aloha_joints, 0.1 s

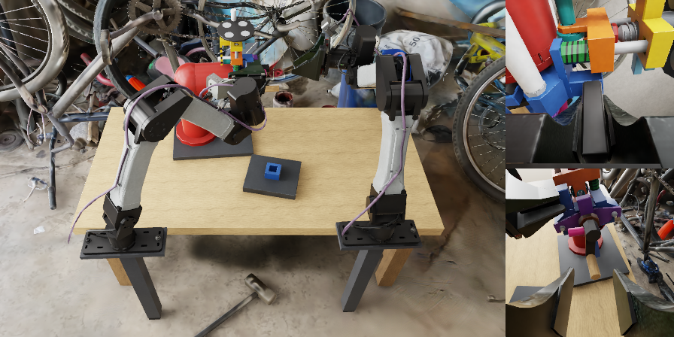R joints 2 113 71 46 -77 9, 448 -147 680, 18 98 2, 98 -18 -8, 45. L joints -55 117 67 64 -61 -72, 412 -22 705, 98 13 12, -10 -11 99, 18. Camera -578 26 1402, 66 -3 -75, -4 -100 0
[-0.959, 2.040, 1.170, 1.120, -1.073, -1.255, 0.21, 0.034, 1.969, 1.243, 0.805, -1.349, 0.157, 0.52]

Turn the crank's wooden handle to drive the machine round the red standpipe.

[-0.957, 2.065, 1.185, 1.101, -1.125, -1.262, 0.00, 0.036, 2.113, 1.199, 0.966, -1.369, 0.165, 0.52]
